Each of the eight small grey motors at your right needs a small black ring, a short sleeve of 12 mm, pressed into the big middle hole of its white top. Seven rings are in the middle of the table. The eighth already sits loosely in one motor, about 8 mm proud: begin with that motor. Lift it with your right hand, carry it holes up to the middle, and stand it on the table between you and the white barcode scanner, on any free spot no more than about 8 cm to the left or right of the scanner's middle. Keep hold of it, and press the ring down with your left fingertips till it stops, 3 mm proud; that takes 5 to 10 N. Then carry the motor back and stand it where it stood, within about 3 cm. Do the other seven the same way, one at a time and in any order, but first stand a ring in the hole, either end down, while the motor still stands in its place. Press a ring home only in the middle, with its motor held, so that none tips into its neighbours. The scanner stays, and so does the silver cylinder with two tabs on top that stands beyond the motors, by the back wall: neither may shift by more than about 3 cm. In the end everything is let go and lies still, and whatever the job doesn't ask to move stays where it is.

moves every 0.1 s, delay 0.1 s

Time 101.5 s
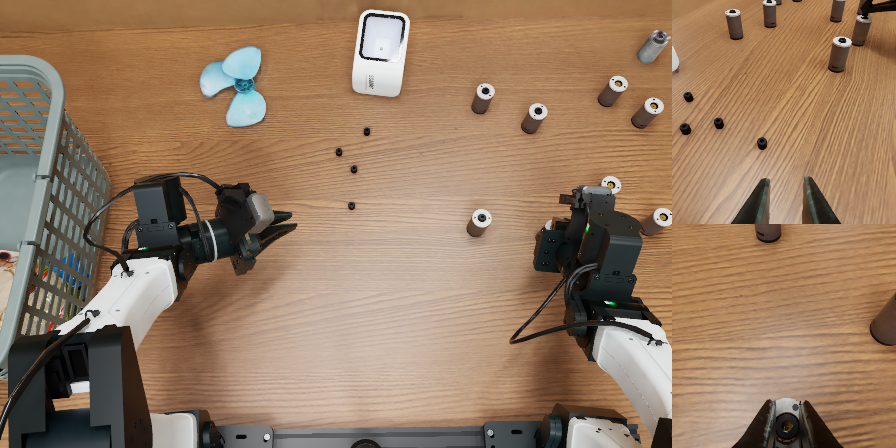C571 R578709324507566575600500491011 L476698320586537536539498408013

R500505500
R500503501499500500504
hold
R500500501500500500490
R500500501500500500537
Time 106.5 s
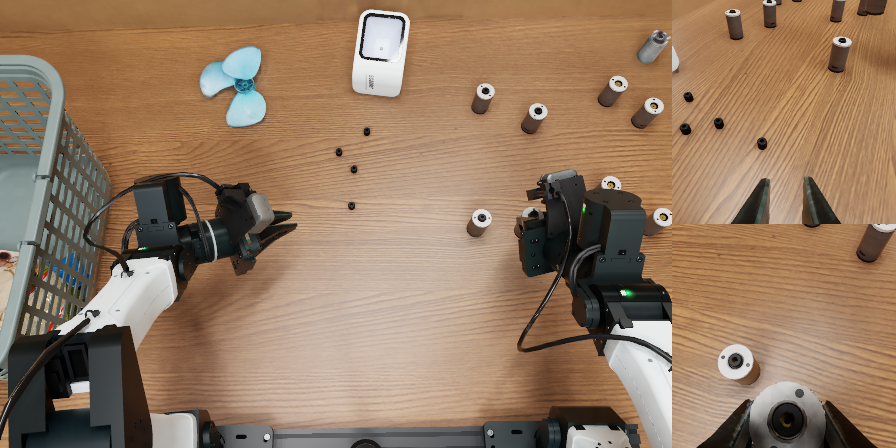C571 R563696320483572567597500524030 L476698320586537536539498408013

R451479510506478502490
R450483509506477503490
R450485510506477503490
R449484510506477503490
R449485510506477503490
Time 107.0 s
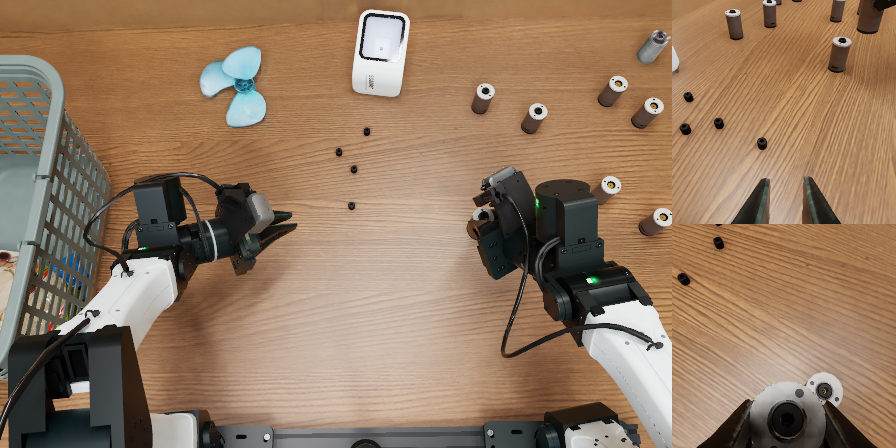C571 R544696321464572559585500552030 L476698320586537536539498408013

R449487510507478504490
R450490510507478504490 L513502502500506500493
R450494509506478504490 L526504504500512500493
R452498509505479504490 L537506507500519500500
R453501508505480505490 L541506508500523500500
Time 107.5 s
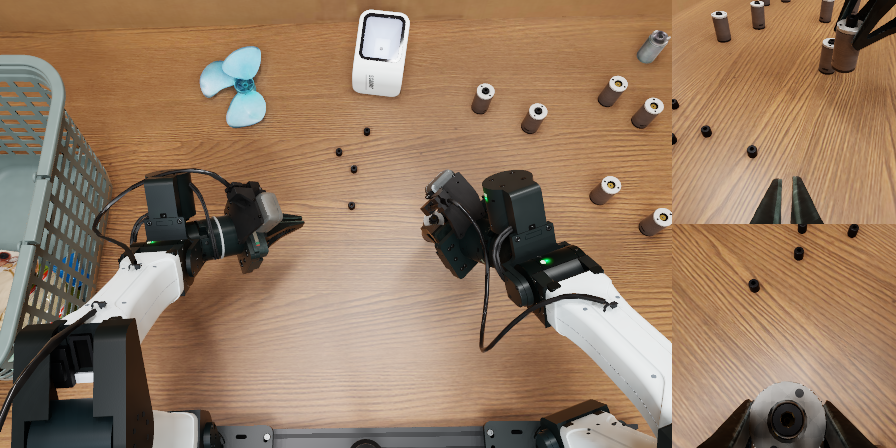C571 R527701321449572548569500573030 L481699320588537529532496405003

R461505508505482505490 L539506509502523500500
R467507507504483505490 L537505509505523499500
R475504507504486505490 L530505508506518499500
R479501507504488505490 L524505506507514498500
R482498507505490505490 L520505505505510499500
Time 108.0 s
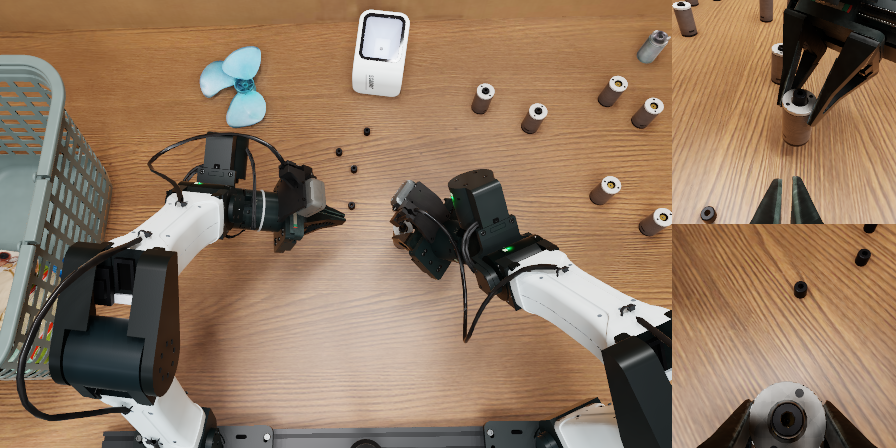C571 R518710322442572538556501583030 L494701322592538504507492401003

R485500506505491505490 L519507504503507499500
R487501506504493504490 L518509503502505499500
R489503503502495504490 L515510503
R491503501501496503490 L512511502
R492500500501496503490 L508510501497500500500
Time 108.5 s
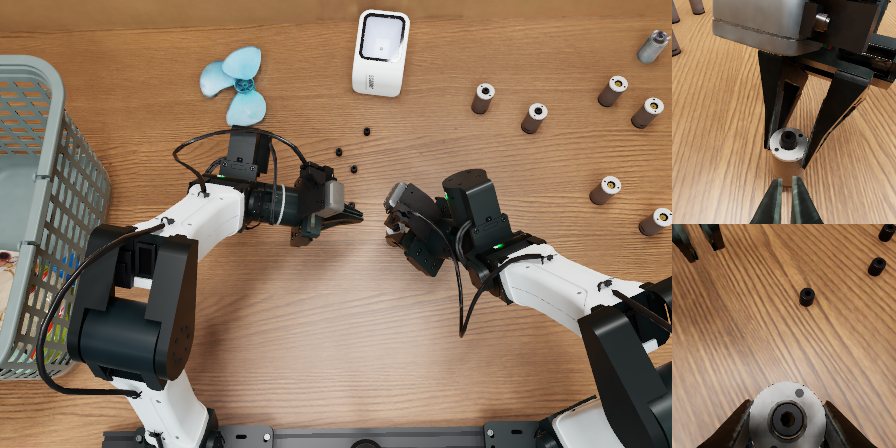C571 R516715324438570537550499586030 L501703324593537498498500400003

R493501499501496503490 L508511499495500501500
R493503499501497504490 L508513498495500501500
R493505498500497503490 L509516497495500501500
R494506497499497503490 L508518496494500502500
R493502498500497503490 L505518494493500502500
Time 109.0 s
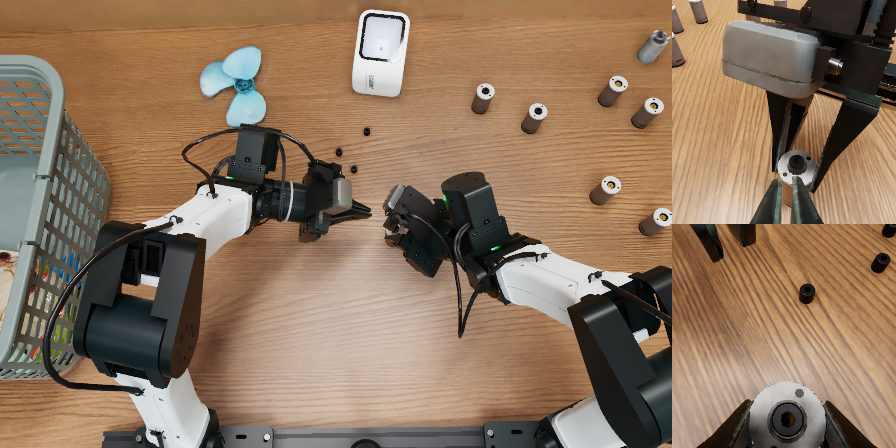C571 R515717324438569537550498587030 L504703325594535498497503400003

R494502497499497503490 L503517495494499502500
R495502497499497502490 L502515496495499502500
R495502496499497502490 L501515495494499503500
R496502496499498502490 L501515495494500503500
R496502497498498502490 L501514495495500503500
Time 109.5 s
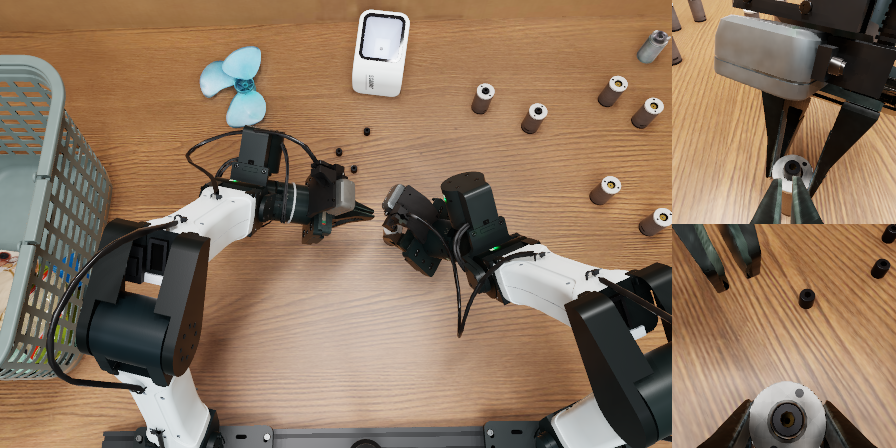C571 R515717325437568538549498587030 L505704325594535498497501400003

R496502497498498501490 L501513496496500502500
R497501497 L500508498497500502500
R498501498 L500504499
R498501499
hold
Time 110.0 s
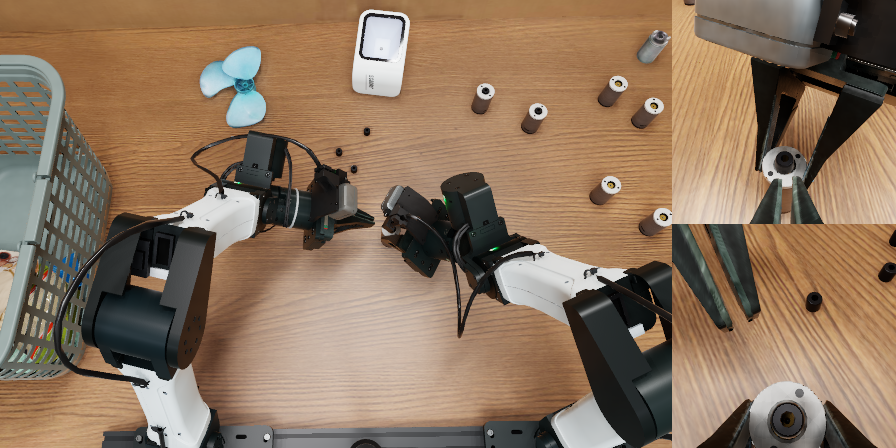C571 R514717324435567536548499588030 L505707323593537496497496400003

hold
hold
L500499501
L500499502
L501499502
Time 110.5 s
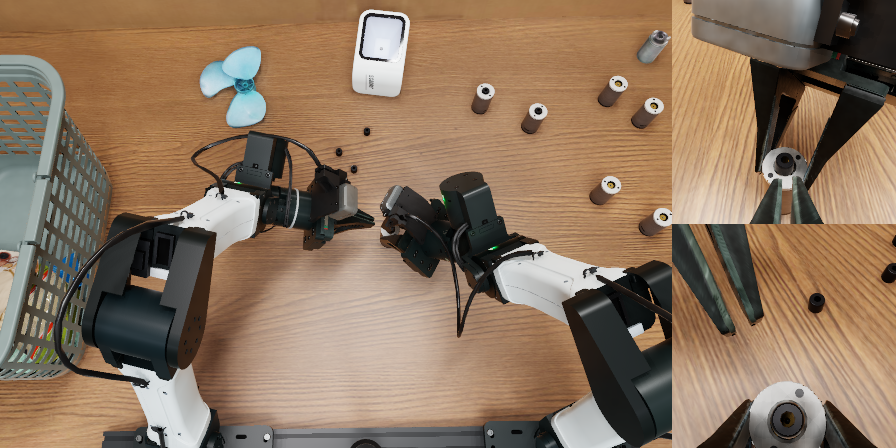C571 R513717324435567536547499588030 L505707323593537496497496400003

L501498502
L501498502
L500498502
L511499501
R500500500 L522500501
L527506498
L524514495495498501500
L511515495493497502500
L501514494492497503500
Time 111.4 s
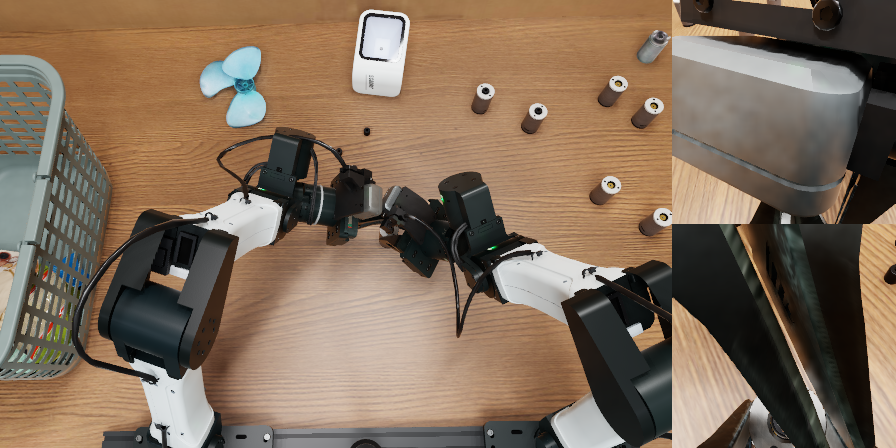C571 R513717324435567535547500588030 L515707325593535496495503400003

L496511495494497502500
L496509495495498501500
L496508495496498501500
L496508495496498501500
L497511497497498501500
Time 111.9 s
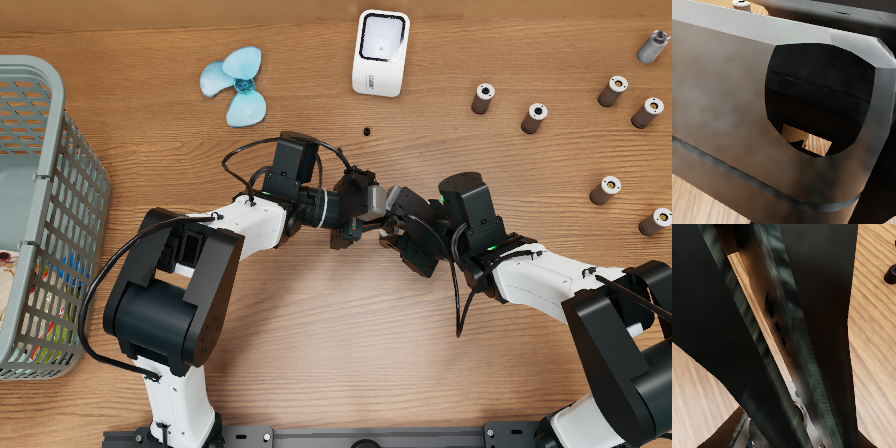C571 R513717324435567535547500588030 L515709324593536496496499400003

L498512499
L498514499
L497513498
L496515497
L495517496498499502500
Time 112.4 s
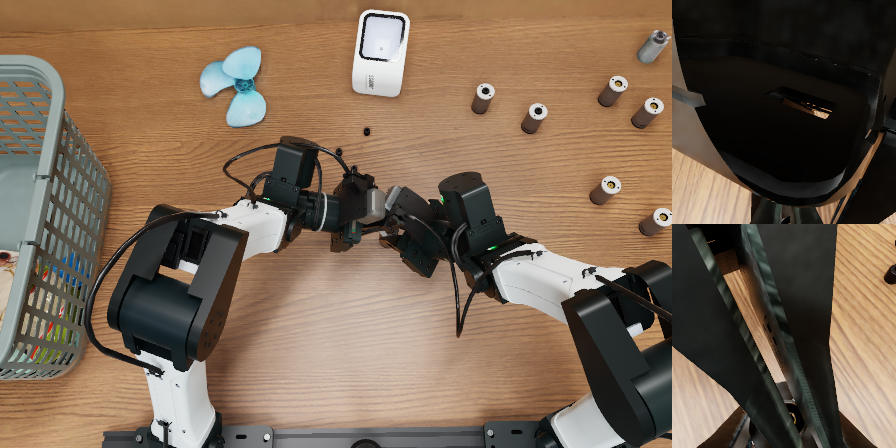C571 R513717324435567535547500588030 L515711324594535497497499400003

L496516496498499503500
L495516496497499503500
L495515496497499503500
L495515496497499503500
L496515496497499503500
L496515496497499504500
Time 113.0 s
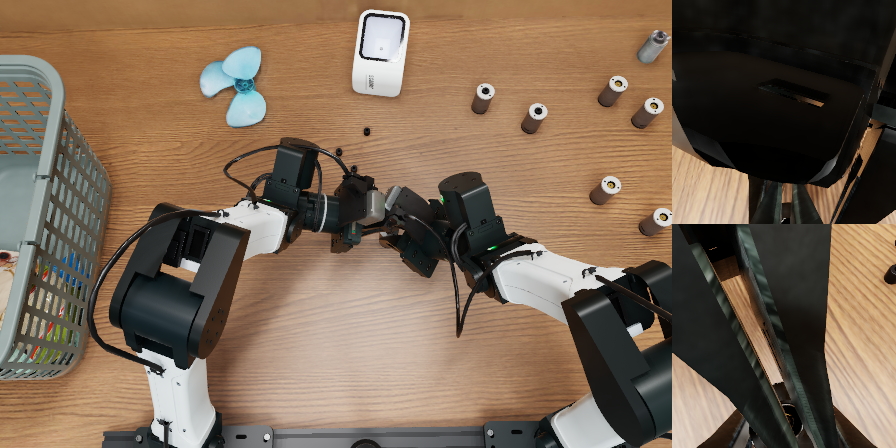C571 R513717324435567535547499588030 L515711324594534496496499400003

L496514497498499503500
L497511498499499503500
L497511497498499503500
L497511497498499503500
L497510497498499503500
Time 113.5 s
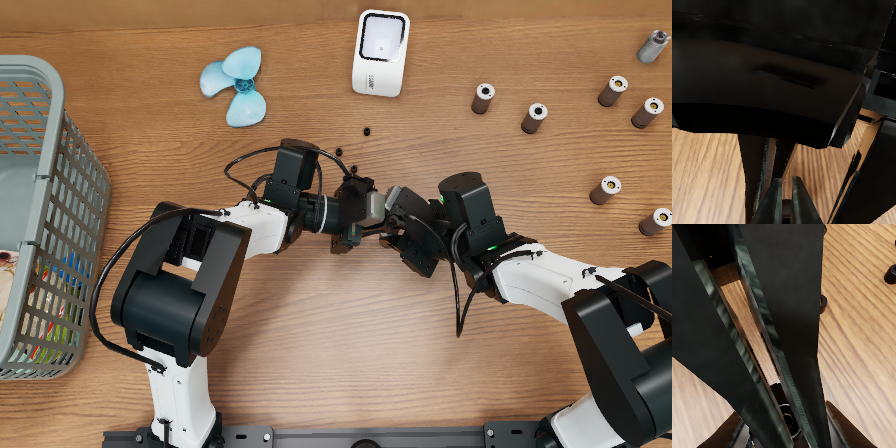C571 R513717324435567535547499588030 L515712323594534496496500400003

L497510497498499503500
L500497498498499503507
L502486498498499503507
L503482501499498503500
R502498501 L498477504501498501506
R502496501 L494474504502499500506
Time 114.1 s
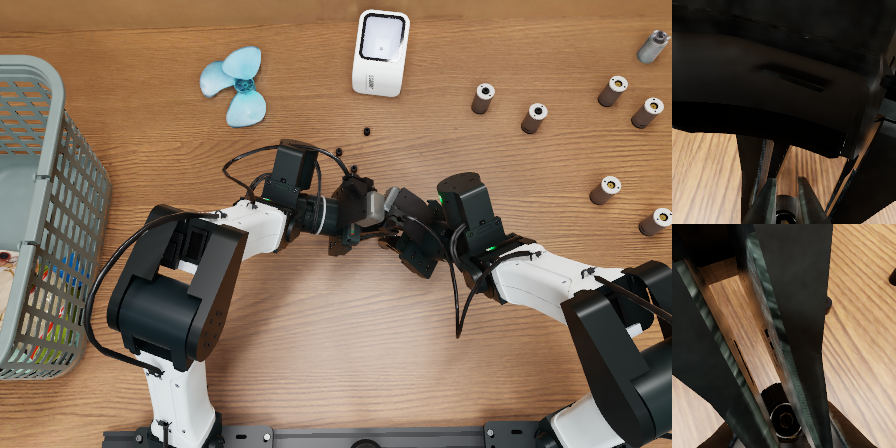C571 R513717323434567535547500589030 L514712322593537495497496400008

R503494503 L492471504503500498500
R504493505 L493468505505501496500
R505492507502503500490 L495465507508502495500
R504491508502503500490 L497462507509503494500
R504491509503503500490 L498460509510503493500
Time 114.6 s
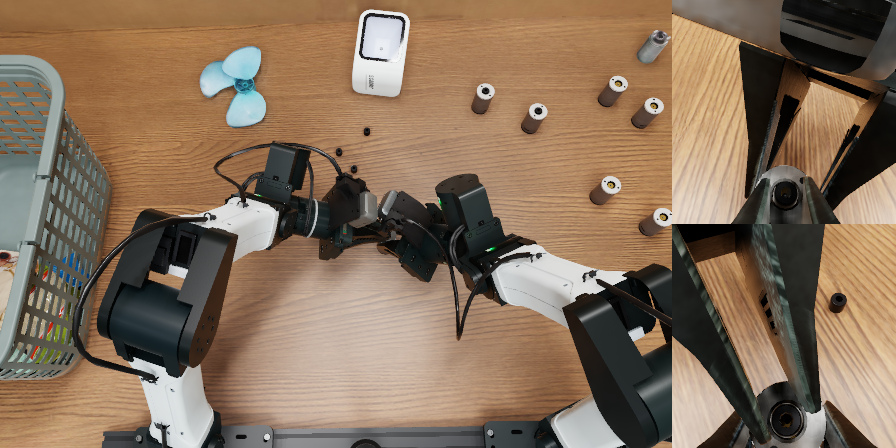C571 R512717321434568532545502590030 L510713320591542495500488401013

R504490510503503500490 L499458510511503493500
R504489510503503501490 L499456511511503492500
R503489510503503501490 L502456513512502492500
R503489510504502501490 L504456515513502491500
R502489510504502501490 L506455515513502491500
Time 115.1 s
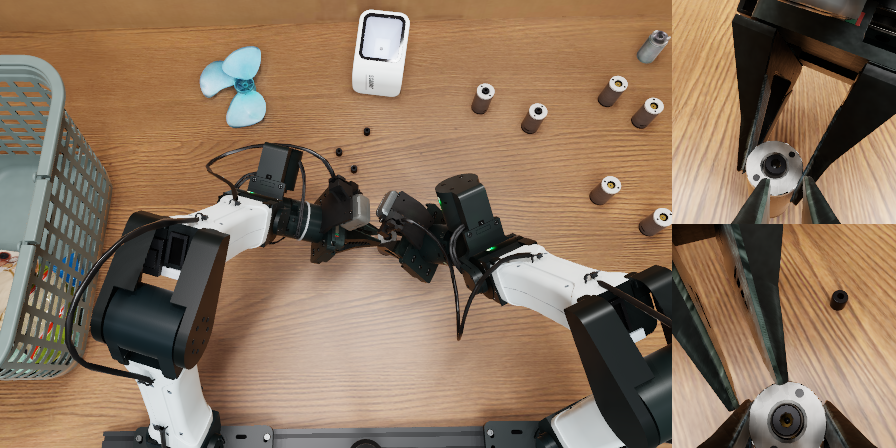C571 R512717321434569531545502589030 L507713319590543493500485401013

R502489509504502501490 L506456514513502491500
R502489509504502501490 L506456515513502491500
R501489509503502501490 L506457514512502491500
R500489508503501502490 L505462513511502492500
R499490507503500502490 L503474508507502494500
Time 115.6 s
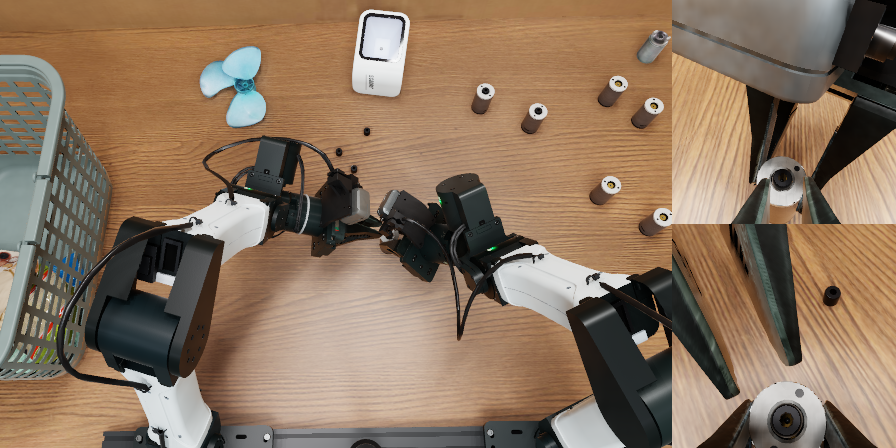C571 R513717321436570533546501589030 L508707321591540495498492400013

R497490506503500503490 L502487503503501497500
R495491504502499503490 L501497500
R496492503502499502490
R496495502
R497497500
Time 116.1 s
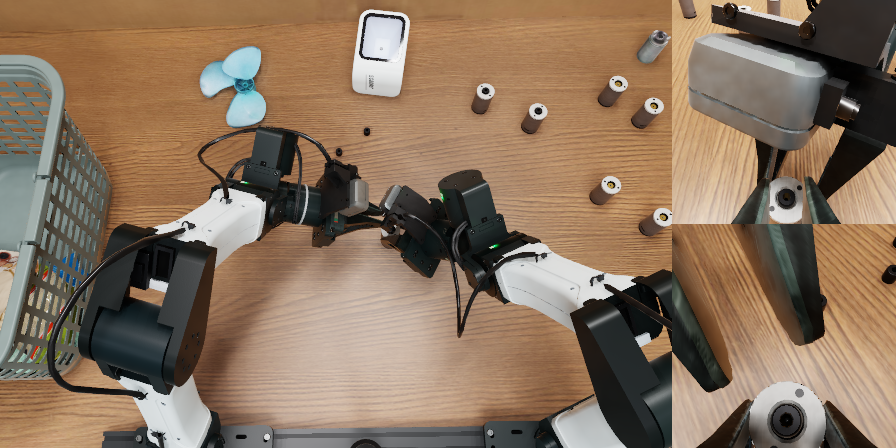C571 R514715323436569535547499588030 L509702323593537496497496400013

R498499499
R498500498
R498500499
hold
hold
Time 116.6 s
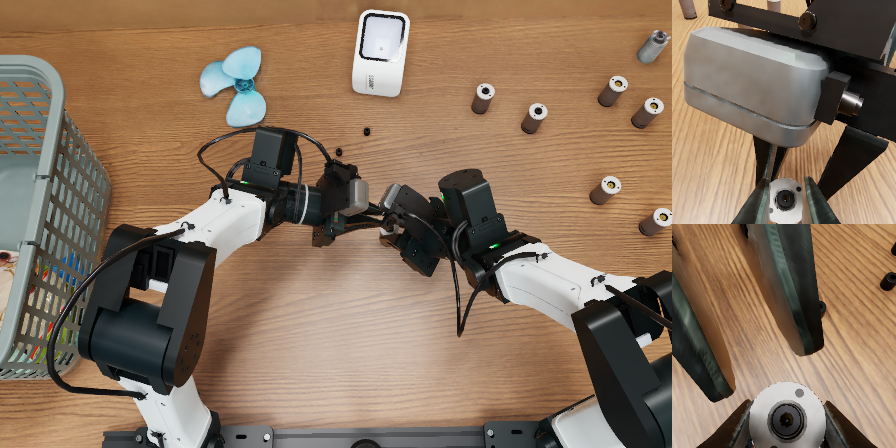C571 R513714323435568535547499588030 L509702323593536496497497400013

hold
R501489499500502500490 L487498500
R502478499500505500490 L474495500
R509465501500510501490 L465492503502496500500
R515460504501514500490 L465488505508493498500
R513473504501512499490 L477490501506495498500
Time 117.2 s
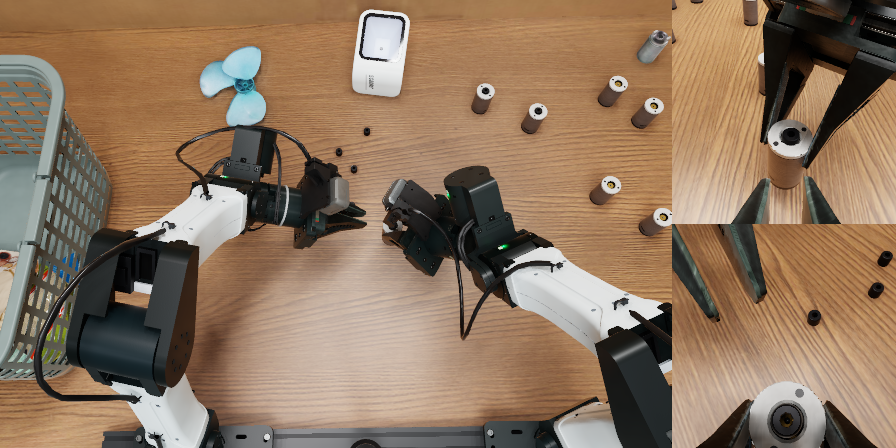C571 R514709322436567536550500587030 L502702322592538497500492400013

R520480505500514499490 L476498493501491499500
R529485503498516498490 L472504490498487499500
R538485503498519498490 L470506489495485500500
R542485504500521498490 L475505491493486500500
R545493502499522498490 L480508493493488500500
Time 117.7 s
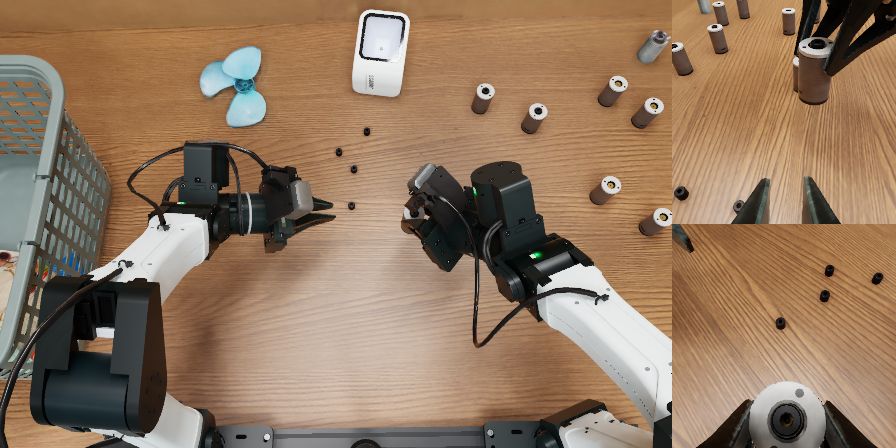C571 R522694323442565549565500576030 L490696323592535517516504401013

R548502499497522497490 L482511493493489501500
R550511496495522497490 L482511493492490501500
R550516494494522497490 L482511494493490501500
R550517493494523497490 L482510495494490501500
R550518493494523497490 L482511494494490501500
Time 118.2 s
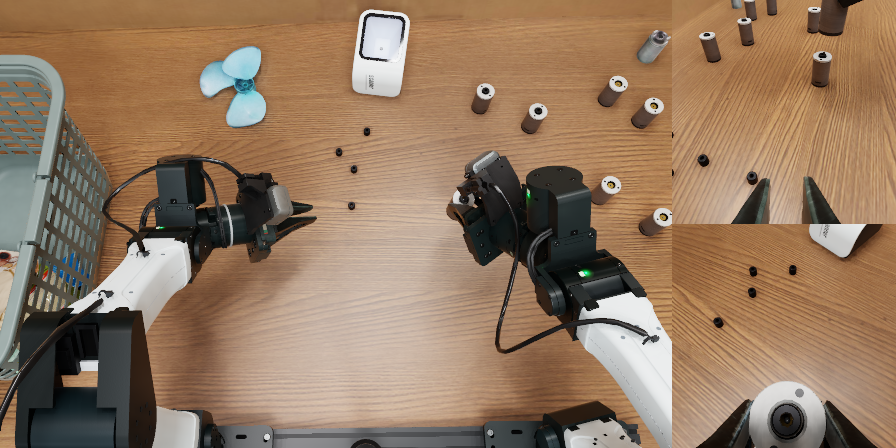C571 R539688325456563564582500557030 L483695322590535528529502404013

R550519494494523497490 L482510494494491501500
R550522493494523497490 L482510494495492501500
R549525492494522497490 L488511495495494501500
R549527492494522498490 L494512494495496501500
R547530493494521498490 L497513494494498500500
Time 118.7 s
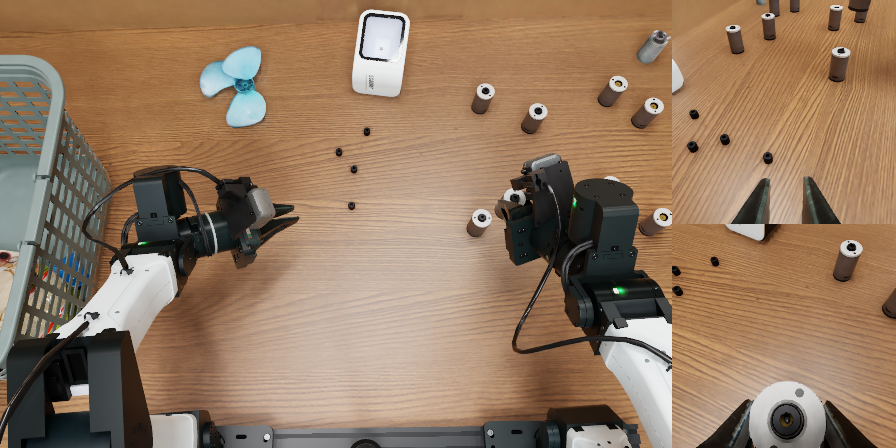C571 R557689325475563573595500532030 L477695322587535535537502407013

R546531493495521498490 L498512495495498500500
R542537492494520498490 L498511495495498500500
R539544491493520499490 L498512495495498500500
R531548490492517499490 L498510497496498501500
R524550488491515499490 L498507499497499501500
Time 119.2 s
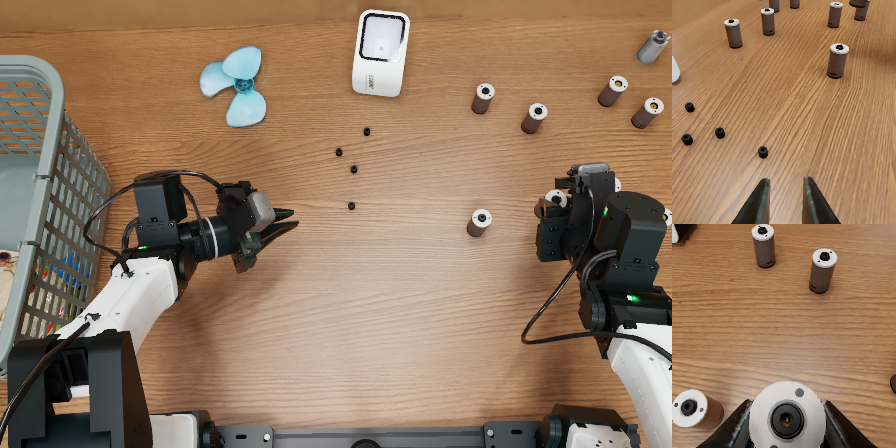C571 R572695326493562578600500509030 L477696321586536536538500408013

R517545488492513499490 L499505499
R514541487492512499490 L499504499
R511540487492511499490 L500503499
R509539487492510499490 L500503499
R508538486492507499490 L500502500
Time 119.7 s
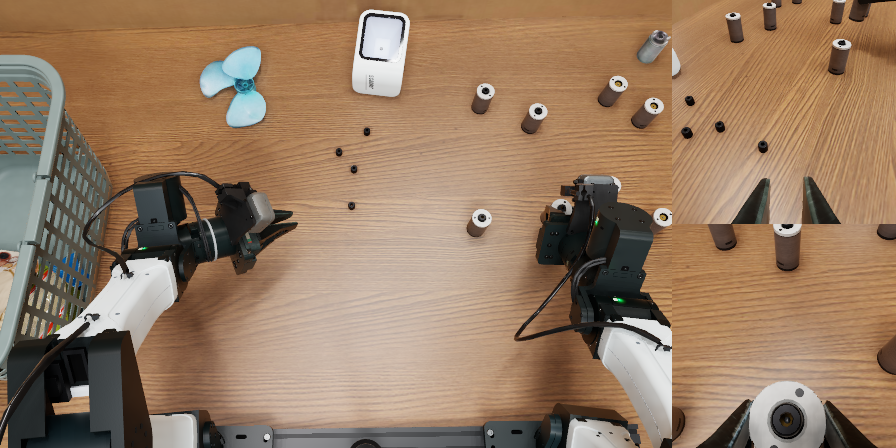C571 R577704327502562578600501497030 L476697320586537536539499408013

R505536486492505499490
R504533486492504498490
R504528486492503498490
R503527486493503498490
R503527486494503498490
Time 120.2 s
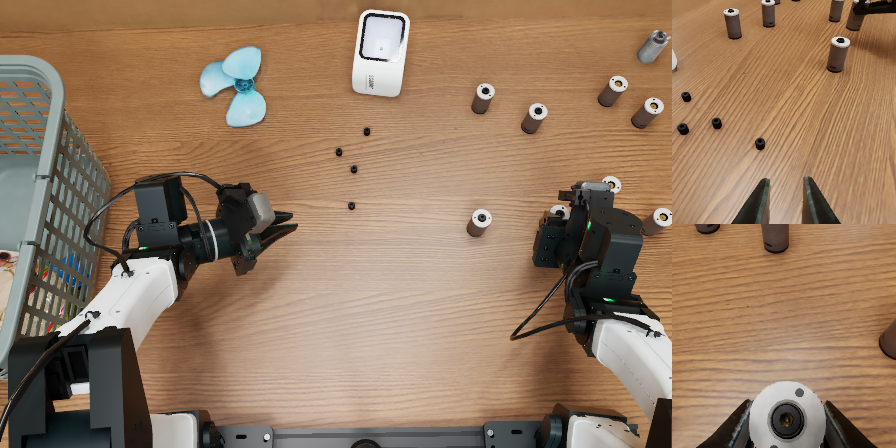C571 R577709327504563578600502493030 L476698320586537535539498408013

R503530485493503498490
R502531484492502498490
R502526485492502498490
R502523485492502498490
R502520486493502498490
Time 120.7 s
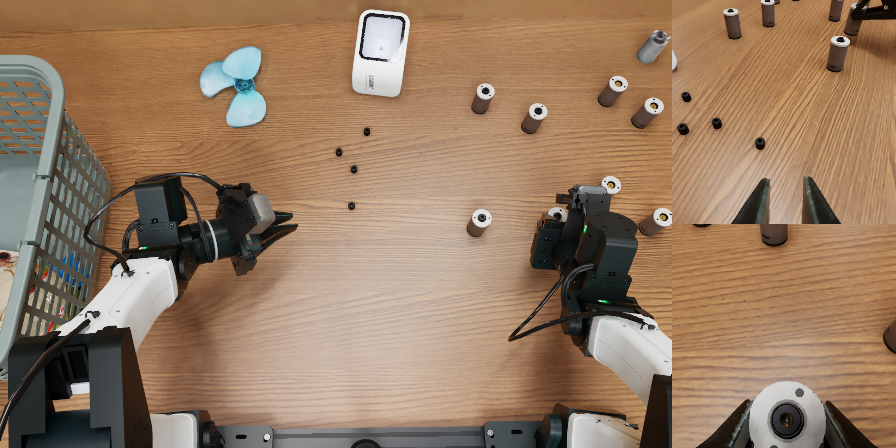C571 R578712327504563578600502493030 L476698320586537535539498408013

R502520486493502498490
R502520486493502498490
R502520486493502498490
R502516488494502499490
R502509493497501499490
R501504496
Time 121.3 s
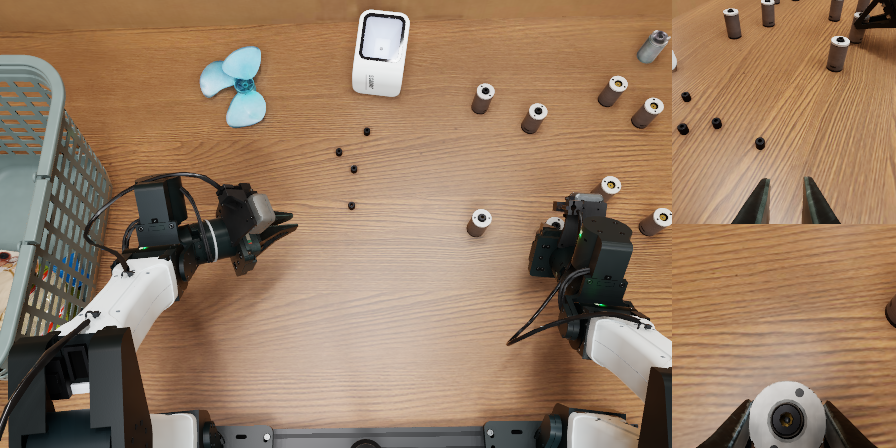C571 R578716324506566574600500492030 L476698320586537535539498408013

R500503498
hold
hold
hold
R500500500500500500525
R500500500500500500525
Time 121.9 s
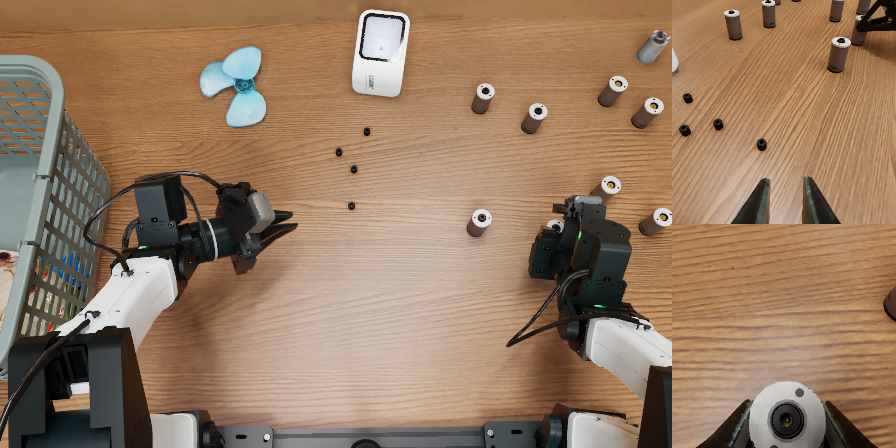C571 R578717323507567574600500491034 L476697320586537535539498408013

R500500499500500500515
hold
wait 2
R500485499
R500470499
R498449507503499500500
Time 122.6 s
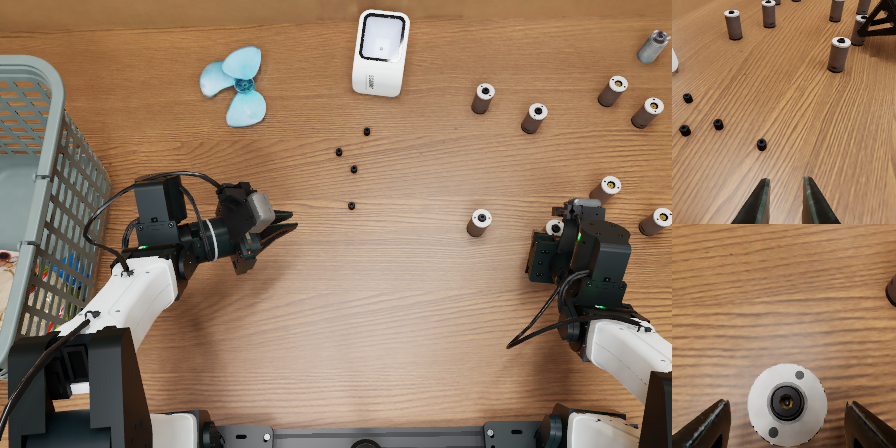C571 R578718320506571570600500491053 L476697320586537535539498408013

R497433519508498499500
R489438526509496499500
R481449527508495499500
R473465528505494500500
R470474529504495500500
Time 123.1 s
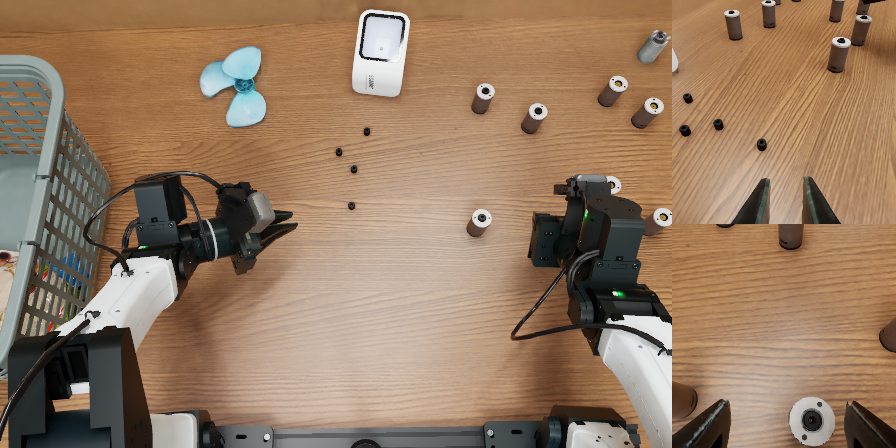C571 R573701325502569572600499497053 L476697320586537535539498408013

R469483530502495501474
R469488530502496501474
R469489531503495501488
R468490532503495501500
R468492532503495501500
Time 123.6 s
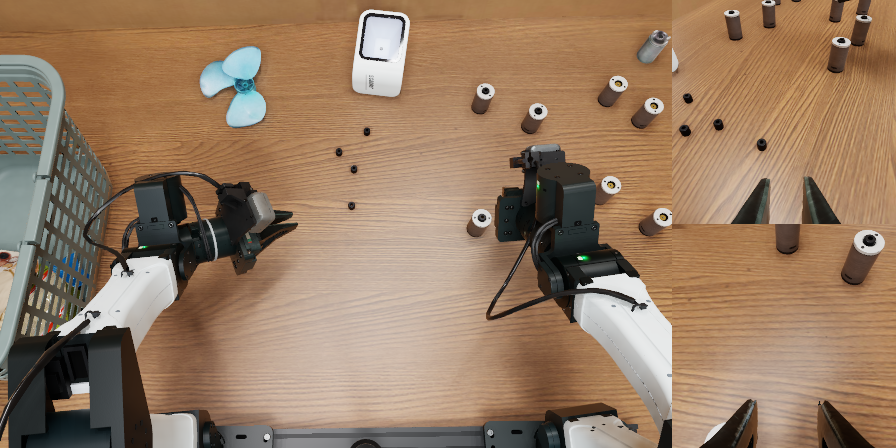C571 R558700334494570572600499509028 L476697320586537535539498408013

R467493533504494501500
R467494533504494501500
R467496532503494501500
R466496532503493501500
R465496532503493501500
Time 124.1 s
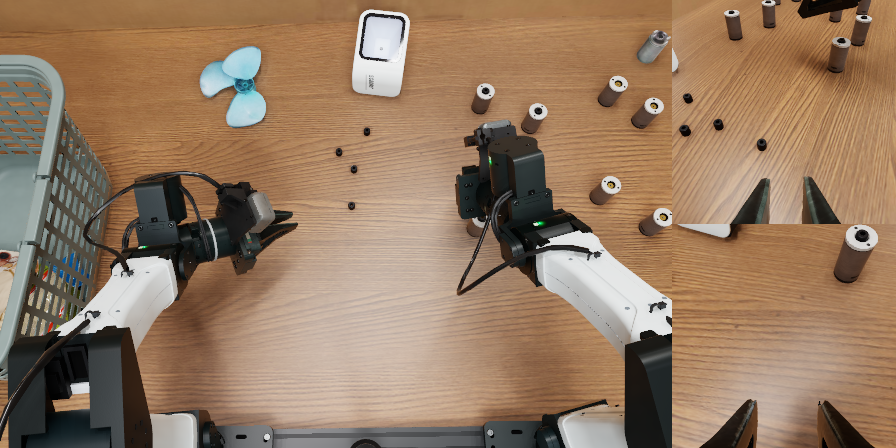C571 R545702344487569571598499519028 L476697320586537535539498408013

R464497532503493501500
R464497532503492502500
R464498532503492502500
R463498531503491502500
R460499531503490501500
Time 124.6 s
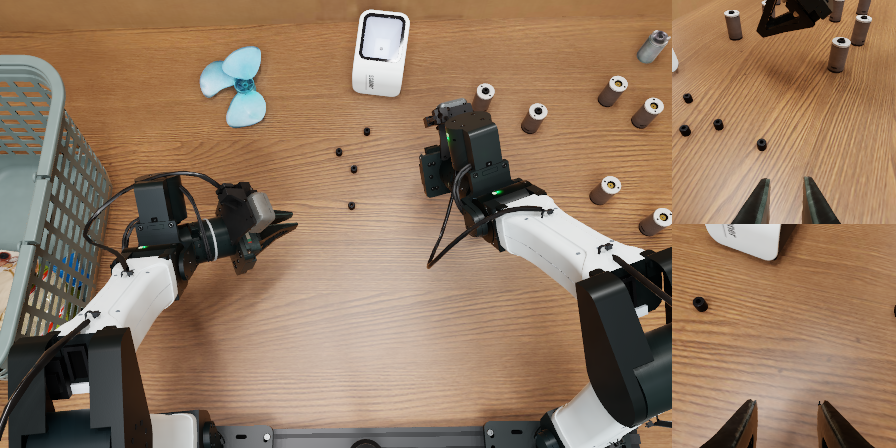C571 R532706355481569570596499527028 L476697320586537535539498408013

R460500530502490501500
R460501530502490501500
R461502529502491502500
R464504525501491501500
R467505522501492501500
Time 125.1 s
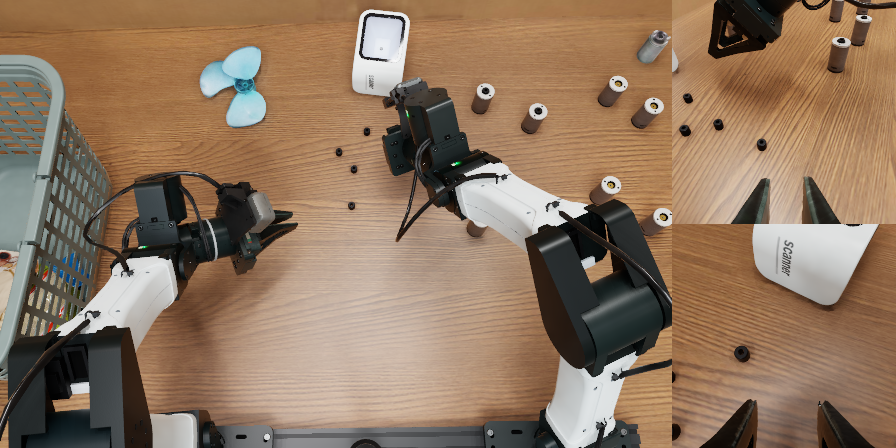C571 R517710365473568568593499537028 L476697320586537535539498408013

R473504519501493501500
R478502516501494501500
R481503514501495501500
R482504513501495501500
R485502509501496501500
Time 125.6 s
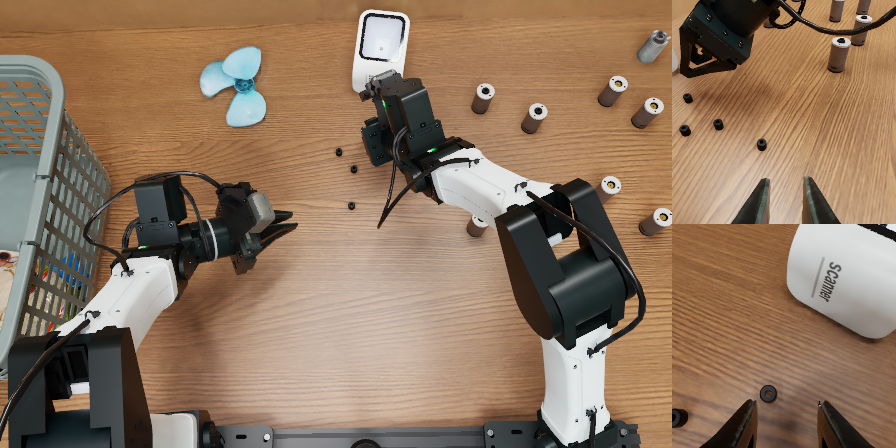C571 R509714371470568567591499542028 L476697320586537535539498408013

R489503507501496501500
R491502507501497501500
R492503508502497502500
R492501508502497502500
R493501506501497501500
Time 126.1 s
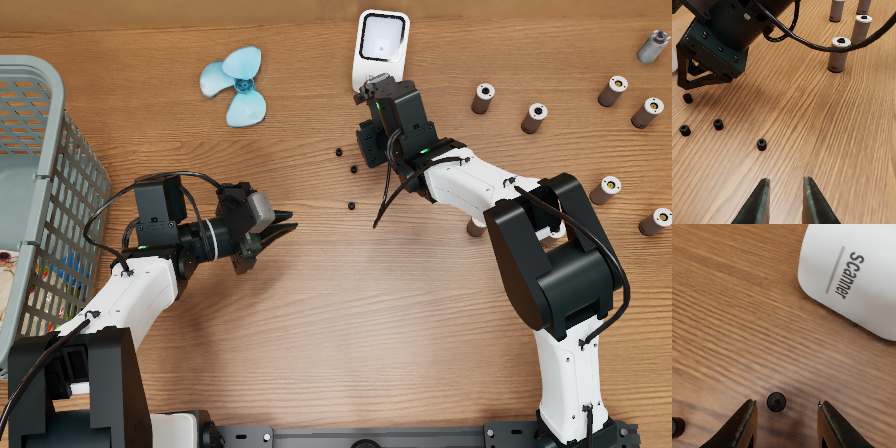C571 R508717372469568566590499543028 L476697320586537535539498408013

R494503505
R494504506
R494505506501498501500
R494503505
R494500505
